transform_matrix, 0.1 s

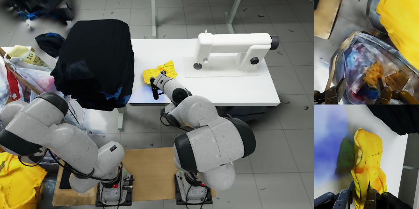R 515 -66 808, 74 20 -64, 62 17 77, 23. L 184 697 584, 5 19 -98, -42 89 16, 61. Camera -149 -38 1696, 48 1 -88, -2 -100 -2
right matrix: -0.262 0.616 0.743 0.515 0.965 0.172 0.198 -0.066 -0.006 0.769 -0.639 0.808; gripper: 0.023
left matrix: -0.906 -0.419 0.049 0.184 -0.403 0.894 0.194 0.697 -0.125 0.156 -0.980 0.584; gripper: 0.061

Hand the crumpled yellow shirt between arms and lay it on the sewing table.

right matrix: -0.256 0.627 0.736 0.505 0.967 0.173 0.189 -0.068 -0.009 0.759 -0.651 0.803; gripper: 0.000
left matrix: -0.907 -0.419 0.049 0.184 -0.403 0.894 0.194 0.697 -0.125 0.156 -0.980 0.584
